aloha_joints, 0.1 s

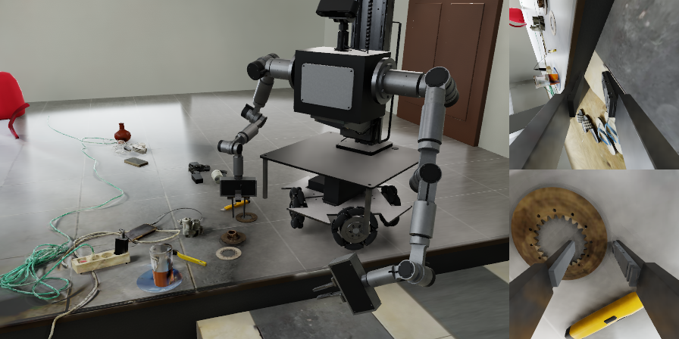R joints 78 -60 -100 -96 27 78 -30, 213 -401 15, 0 0 -100, 67 -74 0, 41. L joints -125 -77 150 -1 46 -71 52, 545 260 85, 7 -82 -57, -4 57 -82, 19. Torso joints 26. Base. Camera 1550 912 914, -69 -63 -34, -67 74 0
[-2.184, -1.347, 2.624, -0.017, 0.811, -1.237, 0.909, 0.21, 1.359, -1.051, -1.753, -1.672, 0.465, 1.361, -0.526, 0.44, 0.026, 0.000, 0.000, 0.000]

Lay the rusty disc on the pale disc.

[-2.184, -1.347, 2.624, -0.017, 0.811, -1.237, 0.909, 0.21, 1.363, -1.054, -1.756, -1.658, 0.463, 1.351, -0.530, 0.45, 0.026, 0.000, 0.000, 0.000]
